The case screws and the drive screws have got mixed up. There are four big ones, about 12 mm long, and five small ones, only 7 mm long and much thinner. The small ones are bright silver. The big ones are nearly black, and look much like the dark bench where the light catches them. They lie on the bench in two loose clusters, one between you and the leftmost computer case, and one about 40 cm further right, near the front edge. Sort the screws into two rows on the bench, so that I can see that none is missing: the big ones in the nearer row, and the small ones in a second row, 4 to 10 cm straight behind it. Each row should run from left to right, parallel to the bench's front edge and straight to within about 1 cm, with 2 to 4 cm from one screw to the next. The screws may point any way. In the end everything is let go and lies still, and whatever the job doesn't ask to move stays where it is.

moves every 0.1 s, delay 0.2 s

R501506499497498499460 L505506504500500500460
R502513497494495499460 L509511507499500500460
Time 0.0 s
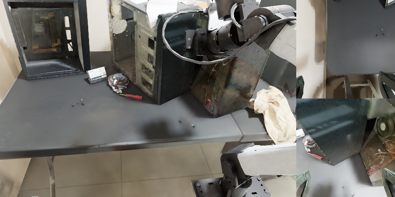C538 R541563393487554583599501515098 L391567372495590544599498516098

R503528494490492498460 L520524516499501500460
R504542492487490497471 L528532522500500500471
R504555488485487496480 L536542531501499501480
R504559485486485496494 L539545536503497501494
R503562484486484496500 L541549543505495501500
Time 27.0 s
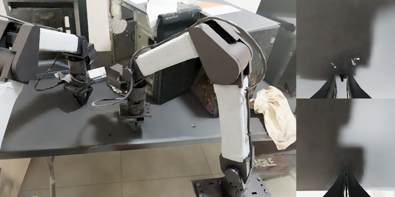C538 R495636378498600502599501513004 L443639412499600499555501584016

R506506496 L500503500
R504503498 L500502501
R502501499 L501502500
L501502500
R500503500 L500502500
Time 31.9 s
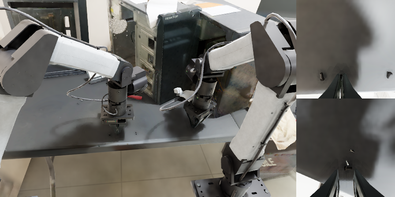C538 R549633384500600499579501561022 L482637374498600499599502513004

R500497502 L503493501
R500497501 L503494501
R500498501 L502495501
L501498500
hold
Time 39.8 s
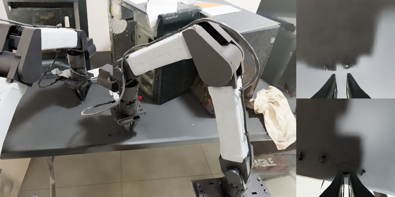C538 R489635375500600500589500545010 L442635418499600499539501592015

hold
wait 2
R498501499
R497501498
R497504498 L501503499
R498506498 L501506499
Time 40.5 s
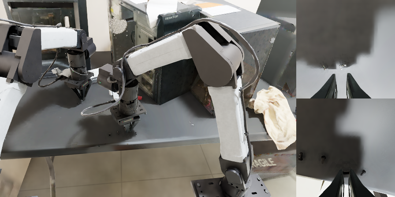C538 R489635375500600500589500545010 L442635418499600500539501592015

R499505498 L501507499
R500505499 L501508499
R501506498 L500510499
R501508498 L500512498
R502510497 L500513499
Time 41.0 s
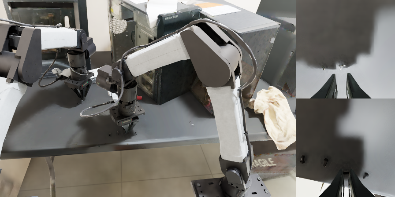C538 R488636376499600501589501545010 L442635418499600500539500592015

R503511496 L500513499
R504510496 L500513499
R505509495 L500513498
R506508495 L500512497
R506507495 L500510498
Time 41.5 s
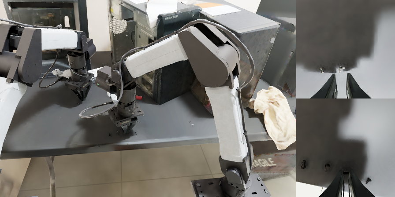C538 R487637376498600502589501545010 L442637418499600501539500592015

R506507495 L500510498
R507507495498500497500 L500509498
R506506495 L500509498
R504503496 L499509497
R504503496 L500507498
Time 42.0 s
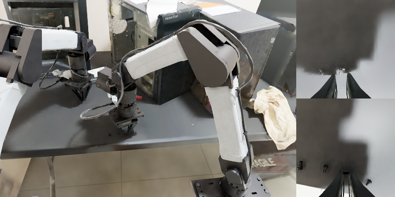C538 R488638376499600501589501545010 L442638418499600501539500592015

R504503496 L500503499
R504503497
R504503497 L500502500
R504503497499500498514 L501502500500500500495
R504503497499500499506 L501502500500500500495
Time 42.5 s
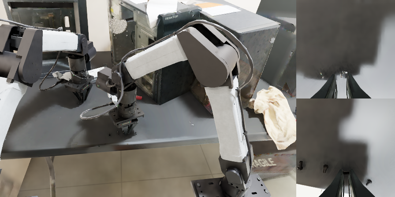C538 R488638376499600501589501545010 L442639418499600500539501592015

R504503497 L501502499500500500495
R507503499 L500501498499500500495
R505495500 L500501497499500500495
R504488500 L499501497499500500495
R503479500 L500494498
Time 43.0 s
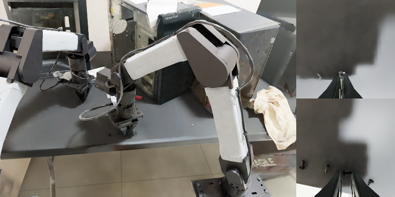C538 R487638375498600502589501545016 L442639419499600501539499592002

R502470501 L500487500
R506460508501490501500 L501478500
R512454513502479503500 L501468501499500500507
R533453519502464505500 L507461495500509500500
R550453526502455506500 L513459486500519500500
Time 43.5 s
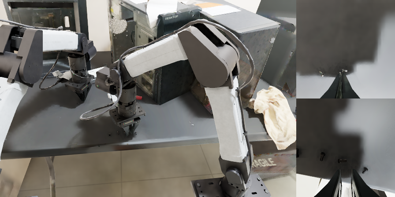C538 R491634373505600497586497551016 L442636419499600500539501592002

R568462530502447506500 L525465469499531500500
R577472529502441505500 L538462460501540499500
R577482528502437504500 L546463453503545498500
R575487529503435504500 L550467454505547497500
R566492528504437505500 L547479459506546496500
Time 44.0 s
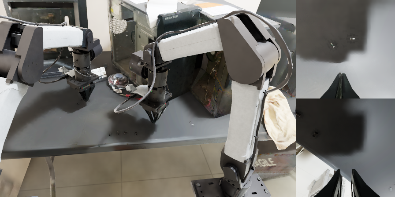C538 R519625381502600495549503587016 L451630406497600494566507574002

R560496527505439505500 L544488465506544496500
R546500525506445505500 L537496475507539495500
R536502524507450504500 L532499483507535495500
R521503520507459504500 L523500493508528494500
R513505517507467503500 L518500501508523494500
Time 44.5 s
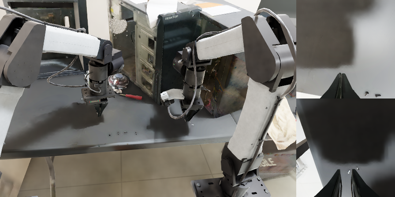C538 R545629387501600493490507599016 L465633386495600493595507531002

R506506515507478502500 L512498507508515494500
R503508513506486502500 L511497511508510494500
R502504512505492501500 L510492511507506495500
R502499512505496501500 L509489509506504496500
R502495511505498501500 L508487508506504496500
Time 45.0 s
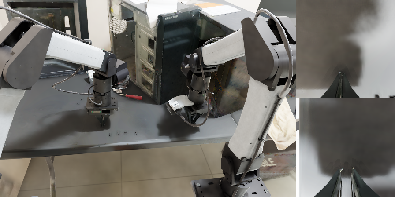C538 R547634388500600495463505593016 L468639384496600495599505515002

R502494510505499501500 L507487507505503497500
R503493509504499501500 L507487506505503497500
R503493508504499501500 L507486506505503497500
R502493508504500501500 L507487506504503497500
R500493507503500501500 L505487505504502497500
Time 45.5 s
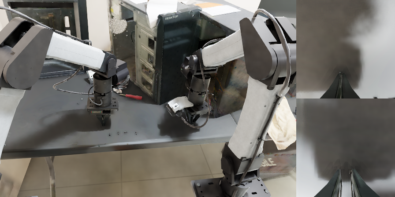C538 R548634389500600496462504592016 L468639385497600496599504514002

R499493506503500500500 L504489504503501498500
R499493505 L503492503
R499494505 L502497502
R499496503
R499498501
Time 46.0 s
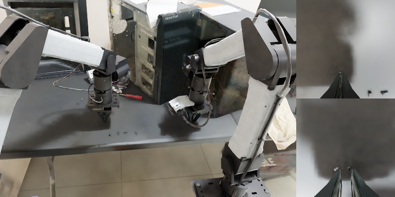C538 R548633390500600499461501592016 L470636386499600500599501512002

hold
hold
L499502499
L499502499
L499502499
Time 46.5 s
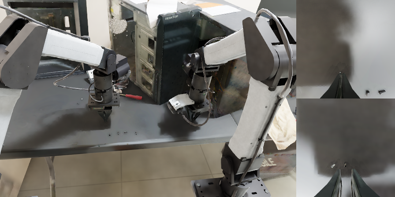C538 R548633391500600499461501592016 L470635387500600501599500512002

L499502499
L499502499
L499502499
L499502499
L499502499
L499501499
L499501499
R500504500 L499505499
R500506499 L499508499
R500506499 L499507499
R501508499 L499509499
R501510498 L499511499
R501512498 L499513499
R501514496 L498515498
R501515495 L498516497
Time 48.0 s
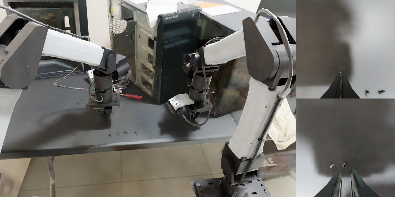C538 R548633392500600501462499592016 L470635387500600501599500512002

R501516495 L498517497
R502514495 L498515497
R502513495 L498513497
R502512494 L497512496
R501512493497499500500 L497511496
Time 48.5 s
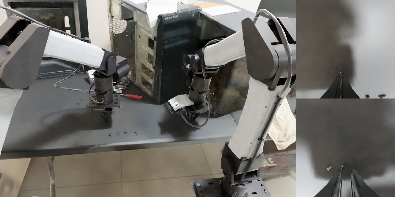C538 R548634392499600502462498592016 L471637387500600501599500512002

R502512493497499500500 L497511496
R501510494 L498509497
R500505498 L499506499
R500503499 L500503500
R500503499 L500503500
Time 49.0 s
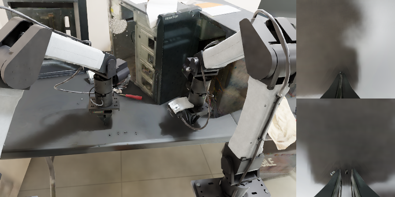C538 R548636391500600500462500592016 L470639386499600500599501512002

R499503499499499500495 L500502500500500500514
R499502499499499500495 L499502499500500500512
R499502500500500500495 L500502499499500499508
R500502501500500501495 L503502500
R499502501500500501495 L504495501
R499501502501500501495 L505488502
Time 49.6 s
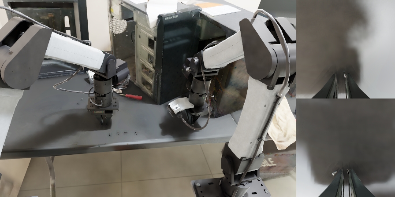C538 R549636390500600498462502592006 L469639386497600500599503512014

R498494504 L505479503
R497487506 L506470503
R497478506 L499463507500504498500
R497469506 L492461509499509498500
R488463498501513501507 L480462519499515499500
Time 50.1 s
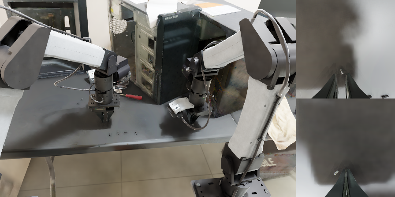C538 R548635390500600499462502592002 L470635388498600501599502511014

R479459489501526501500 L469465528499518499500
R460463479501543501500 L459473536499521499500
R445469472500555501500 L454483537497524500500
R433480477500565501500 L454494535496527501500
R428486486500572501500 L456497535497528500500
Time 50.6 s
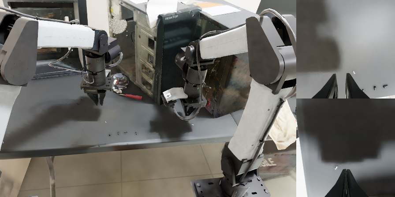C538 R537625387500600500488500599002 L460625401500600502600501494014

R427496501500574501500 L461500531498527500500
R427505511500574501500 L466502529498525499500
R437512516500568501500 L473505524499523499500
R447514517501561501500 L479508519499520499500
R466515513501549501500 L486509511499517499500
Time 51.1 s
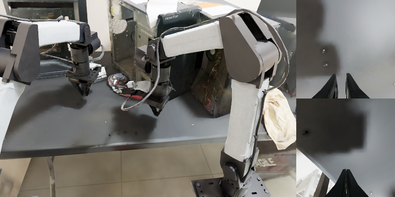C538 R508626387501600500559500581002 L444629415499600500595501467014

R477514511502539502500 L492508508500513499500
R487513507502525503500 L496508506501509498500
R489511506503515503500 L498508507502505498500
R491507504502508503500 L498506505501503498500
R494505502501504502500 L497503504
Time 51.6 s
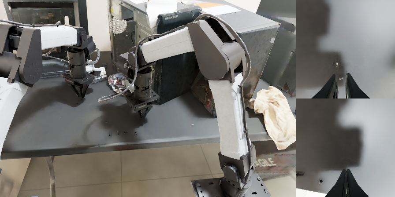C538 R500633391502600500588499548002 L441634418498600498589501454014

R495503500 L497500503
R496501500 L497498502
R497501499 L497498502
R497501499 L497498501
R497500499 L498498501
